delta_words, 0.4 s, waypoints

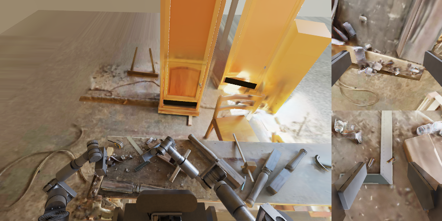R -107 1089 609, -35 84 42, 77 -1 64, 45. L -363 1076 480, 0 100 0, 19 0 -98, 76. Camera 1211, 2 73 69, 100 -3 0

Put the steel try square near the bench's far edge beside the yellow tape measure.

R right 5 up 9 near 4 tipaway 0 close 1 L right 0 tipaway 0
